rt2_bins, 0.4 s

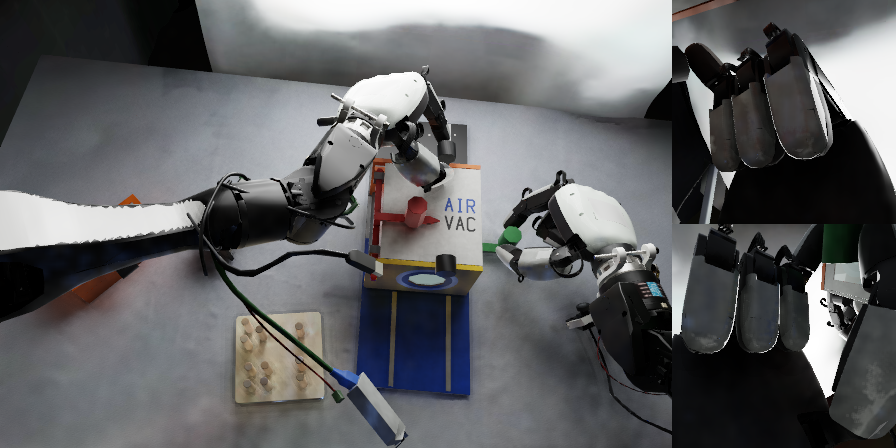R 489 -135 50, 11 94 -34, -99 12 0, 21, tips 47 94 67, 50 47 72, 28 75 5, 41 72 -10, 52 72 -28. L 551 -29 118, 13 -93 -35, 99 14 -1, 33, tips 35 -101 74, 37 -41 76, 22 -73 10, 36 -72 -4, 50 -71 -18. Camera 163 20 731, 40 9 -91, 21 -98 0

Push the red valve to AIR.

0 128 128 128 128 128 128 255 128 128 128 128 128 128 128 128 128 128 128 128 128 128 128 122 144 150 126 126 129 144 128 127 128 128 128 128 128 128 128 128 128 128 128 128 128
